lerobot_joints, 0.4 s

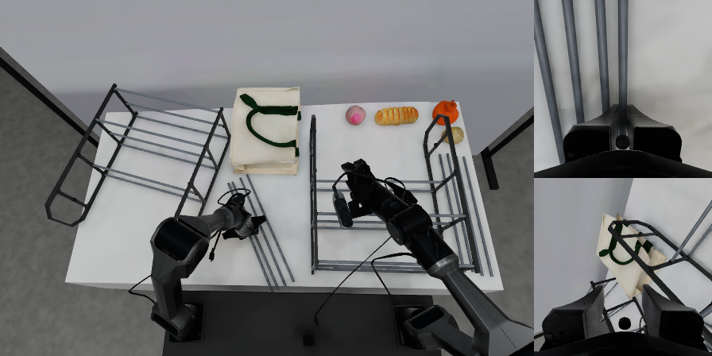R joints 24 75 -56 0 25 -90, 336 -130 329, 72 35 -60, -53 -27 -80, 41. L joints -31 118 -51 6 25 -60, 266 158 14, 3 -2 -100, -41 91 -3, 8. Camera 18 7 1084, 38 8 -92, 2 -100 -8
{"right_j1.pos": 24.1, "right_j2.pos": 75.2, "right_j3.pos": -55.8, "right_j4.pos": -0.3, "right_j5.pos": 25.0, "right_j6.pos": -89.7, "right_grip.pos": 41, "left_j1.pos": -30.7, "left_j2.pos": 117.8, "left_j3.pos": -50.6, "left_j4.pos": 6.4, "left_j5.pos": 25.2, "left_j6.pos": -60.1, "left_grip.pos": 8}

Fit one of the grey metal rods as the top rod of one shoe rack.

{"right_j1.pos": 24.1, "right_j2.pos": 75.2, "right_j3.pos": -55.8, "right_j4.pos": -0.3, "right_j5.pos": 25.0, "right_j6.pos": -89.7, "right_grip.pos": 40, "left_j1.pos": -30.1, "left_j2.pos": 102.4, "left_j3.pos": -52.3, "left_j4.pos": 11.7, "left_j5.pos": 35.1, "left_j6.pos": -55.8, "left_grip.pos": 0}
